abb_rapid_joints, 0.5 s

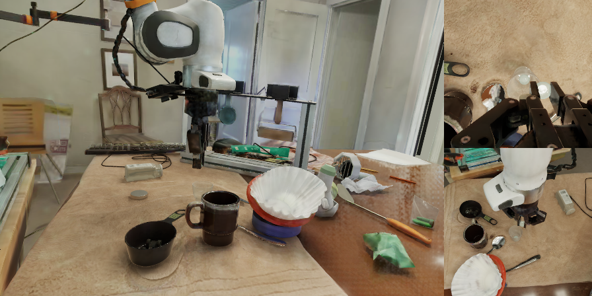R joints -8 11 1 -145 -4 156 32, 460 -56 108, 1 -1 -100, 59 80 -1, 20. Camera 209 -652 295, 45 86 -22, 89 -45 7
MoveAbsJ [-8.4,11.5,1.0,-144.9,-3.7,156.5,32.1], vmax, fine, tool0;
g_MoveTo 19.5;

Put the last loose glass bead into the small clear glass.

MoveAbsJ [-10.9,13.1,1.0,-144.2,-2.1,156.6,27.1], vmax, fine, tool0;
g_MoveTo 0.2;
